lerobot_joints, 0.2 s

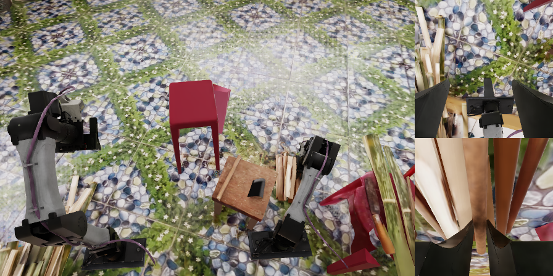R joints -32 163 109 -38 0 -16, 350 -544 53, -3 2 -100, -28 -96 -2, 17. L joints 12 86 110 -86 6 9, 279 354 570, 48 -2 -88, 1 -100 2, 87. Camera -153 -43 1234, 56 -2 -83, -5 -100 -2
{"right_j1.pos": -32.5, "right_j2.pos": 162.8, "right_j3.pos": 108.5, "right_j4.pos": -37.7, "right_j5.pos": -0.3, "right_j6.pos": -16.4, "right_grip.pos": 20, "left_j1.pos": 11.5, "left_j2.pos": 85.6, "left_j3.pos": 110.0, "left_j4.pos": -86.3, "left_j5.pos": 6.4, "left_j6.pos": 9.3, "left_grip.pos": 100}

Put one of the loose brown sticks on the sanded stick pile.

{"right_j1.pos": -33.3, "right_j2.pos": 165.1, "right_j3.pos": 111.7, "right_j4.pos": -37.2, "right_j5.pos": 0.5, "right_j6.pos": -17.7, "right_grip.pos": 0, "left_j1.pos": 11.5, "left_j2.pos": 85.6, "left_j3.pos": 110.0, "left_j4.pos": -86.3, "left_j5.pos": 6.4, "left_j6.pos": 9.3, "left_grip.pos": 100}
